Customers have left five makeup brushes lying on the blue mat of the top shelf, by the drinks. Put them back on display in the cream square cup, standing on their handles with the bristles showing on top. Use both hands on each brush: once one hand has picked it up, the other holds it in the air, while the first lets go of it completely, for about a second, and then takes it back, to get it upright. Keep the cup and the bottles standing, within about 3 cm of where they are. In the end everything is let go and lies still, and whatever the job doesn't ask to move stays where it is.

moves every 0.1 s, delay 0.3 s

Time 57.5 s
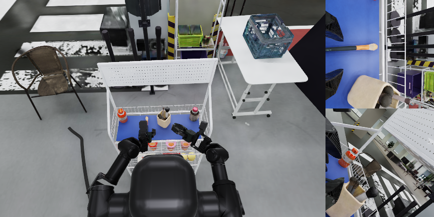C555 R511773401427510567551574544051e573767279 L467809414501568573600498500054e419764298

R499499499
Le495497503
Le495497503
hold
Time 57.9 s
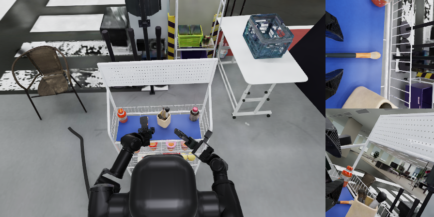C555 R513769393429500570533588533053e572768268 L464812417494573568600500508054e425763304

hold
hold
hold
L500508500500500500475
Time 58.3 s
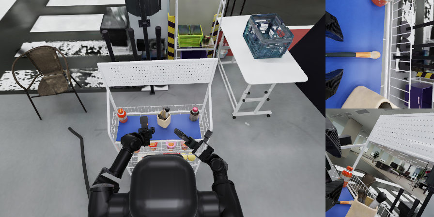C555 R513769393429500570533588533053e572768268 L465812418494573568600500508054e424762305

L499515500500500500475
L499520498499500500481
Re516495499 L499521498499500500493
Re519495500 L500517499e495498501
R500502499 L501513499e494497503
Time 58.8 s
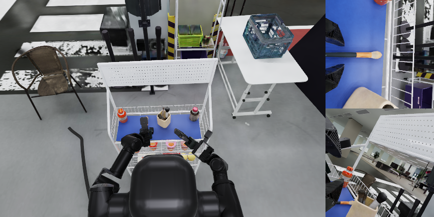C555 R513769393428500570533588533053e573768268 L464815418494573568600500508033e424762305

L499508500500500501492
L501506500500501500492
Re510497500 L501504500500501500473
Re511496500 L500503500500500500477
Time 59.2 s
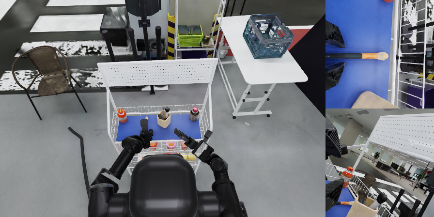C555 R513769392428500570532588534053e577766268 L464822418494573568600500509029e423762305

R499501500 L500501500500500500486
L501499500500500500491
R497501504 L501489499500500500491e492496503
R494500508 L501479498500501500491e489495504
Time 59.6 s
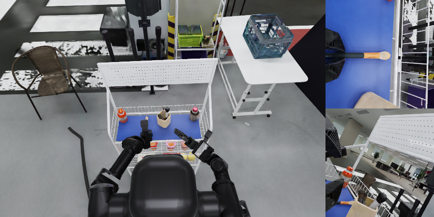C555 R513768392428500570533588534053e580766268 L464823418494573568600500508010e423761305

R491499511 L512457496506511498491
R489499513e500501513 L525441489511520495491
R488500513e501500514 L535431482516529494491
R489500513 L545428476518536493491
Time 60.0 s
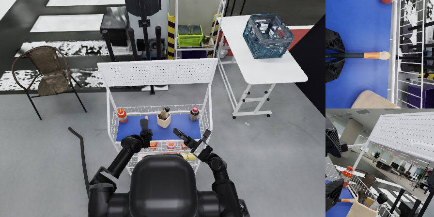C555 R511769394428500570533588533053e579766270 L465817417497573569600500505010e419760305

R489500513 L545433474519538493491
R489499513 L545438475519538493491
R492500509 L532458481513527495491
R495499505e504498506 L520472488508517497491
